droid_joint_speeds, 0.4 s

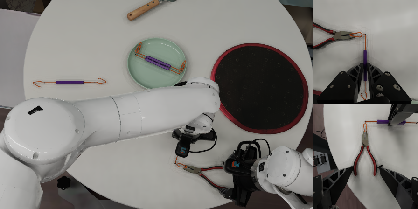R joints -106 -22 75 -119 4 39 50, 268 -223 23, 10 32 -94, 95 -31 0, 72. L joints 15 -96 19 -62 21 -33 -63, 379 -117 22, -1 0 -100, 31 95 0, 7. Camera 148 0 865, 36 -5 -93, -2 -100 5

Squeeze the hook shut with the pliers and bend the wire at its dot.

[-0.01, 0.02, 0.03, -0.03, 0.02, 0.02, 0.01, 0.33, -0.03, 0.03, -0.02, -0.06, -0.03, 0.01, -0.03, 1.00]
